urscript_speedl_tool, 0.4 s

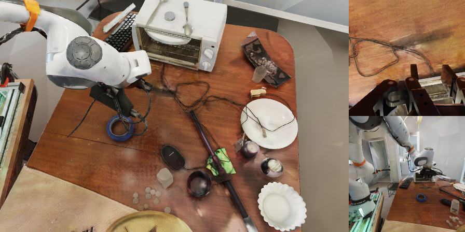R -113 646 450, 21 90 39, -85 -4 53, 34. Camera 836, 0 89 45, 100 0 0

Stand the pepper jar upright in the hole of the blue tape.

speedl(in_tool([0.066, -0.086, -0.035, 0.07, 0.22, 0.13]), a=5)
rq_move(131)
